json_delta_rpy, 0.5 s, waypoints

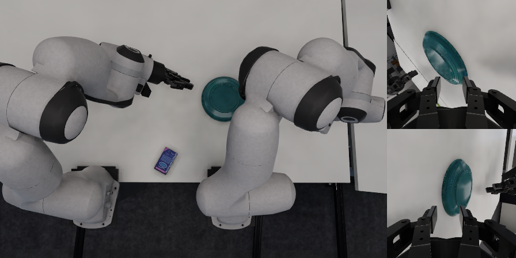R 293 -410 83, 15 83 -54, 9 53 84, 32. L 369 -87 75, -15 -83 -54, 61 35 -71, 32. Camera 77 -117 1206, 11 0 -99, 0 -100 0

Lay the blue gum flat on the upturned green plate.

{"right": {"position": {"x": -5.1, "y": -20.2, "z": 29.5}, "rotation": {"roll": 0.0, "pitch": 0.8, "yaw": -1.3}}, "left": {"position": {"x": -10.0, "y": 14.3, "z": 6.6}, "rotation": {"roll": 6.2, "pitch": -46.6, "yaw": -36.1}}}
